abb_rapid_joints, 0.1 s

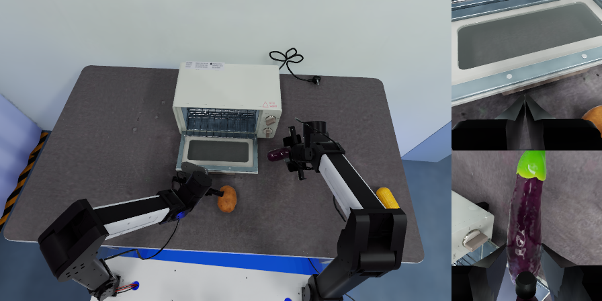R joints 5 103 73 -31 -13 79, 429 -225 90, 43 28 -86, -83 -25 -50, 37. L joints -45 102 49 6 -22 -20, 345 45 40, 70 -19 -69, -27 -96 -2, 2. Camera 18 -46 865, 47 3 -88, 6 -100 0
T_ROB_R: MoveAbsJ [5.3,103.0,72.6,-31.1,-13.0,78.8], vmax, fine, tool0;
T_ROB_R: g_MoveTo 37.4;
T_ROB_L: MoveAbsJ [-45.0,102.3,49.2,5.5,-21.8,-19.9], vmax, fine, tool0;
T_ROB_L: g_MoveTo 1.8;

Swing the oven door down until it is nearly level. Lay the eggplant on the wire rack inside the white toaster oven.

T_ROB_R: MoveAbsJ [12.0,98.5,67.7,-25.0,-8.1,87.1], vmax, fine, tool0;
T_ROB_R: g_MoveTo 23.8;
T_ROB_L: MoveAbsJ [-45.2,99.8,40.0,17.6,-27.6,-20.4], vmax, fine, tool0;
T_ROB_L: g_MoveTo 1.7;
